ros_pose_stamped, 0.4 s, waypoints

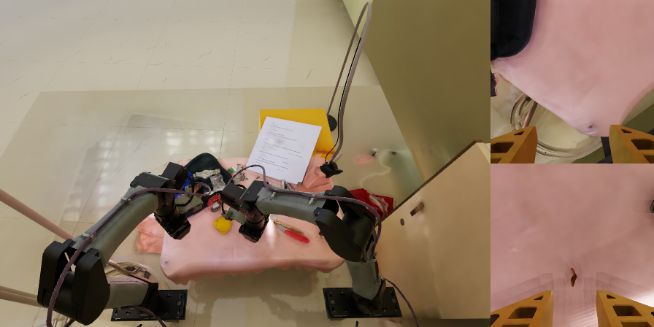R 209 -4 26, -1 -2 -100, 89 -46 0, 25. L 202 239 101, 0 1 -100, -71 -71 0, 45. Camera -114 20 894, 57 1 -82, -1 -100 -1
right_pose: {position: {x: 0.2094, y: -0.0037, z: 0.0256}, orientation: {x: 0.854, y: 0.521, z: -0.010, w: 0.005}}
right_gripper: {position: 0.0248}
left_pose: {position: {x: 0.2016, y: 0.2392, z: 0.1014}, orientation: {x: -0.924, y: 0.382, z: 0.002, w: 0.003}}
left_gripper: {position: 0.0451}

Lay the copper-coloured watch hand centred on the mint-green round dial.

right_pose: {position: {x: 0.2098, y: -0.0004, z: 0.0119}, orientation: {x: 0.856, y: 0.518, z: -0.007, w: 0.001}}
right_gripper: {position: 0.0239}
left_pose: {position: {x: 0.2017, y: 0.2391, z: 0.1013}, orientation: {x: -0.924, y: 0.382, z: 0.002, w: 0.003}}
left_gripper: {position: 0.0459}
